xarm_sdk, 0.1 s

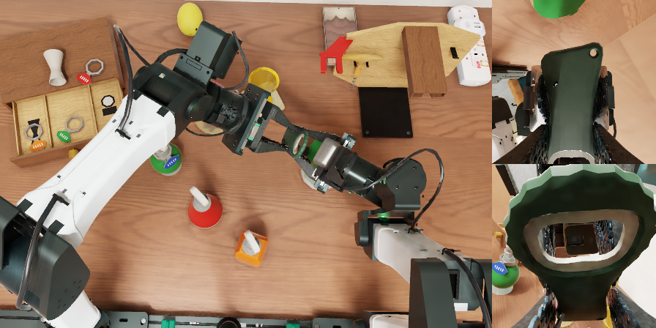R 318 -97 216, 48 88 5, 78 -45 44, 35. L 307 -88 242, -13 -84 -53, 80 -40 45, 31. Camera 47 -26 869, 32 1 -95, 3 -100 0
right.set_servo_cartesian([317.8, -96.7, 216.1, 83.3, -63.6, 157.6])
right.set_gripper_position(315)
left.set_servo_cartesian([306.8, -88.1, 242.5, 139.6, 46.4, 31.5])
left.set_gripper_position(280)

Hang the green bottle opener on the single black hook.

right.set_gripper_position(0)
left.set_servo_cartesian([307.4, -88.0, 242.2, 139.5, 46.2, 31.3])
left.set_gripper_position(0)
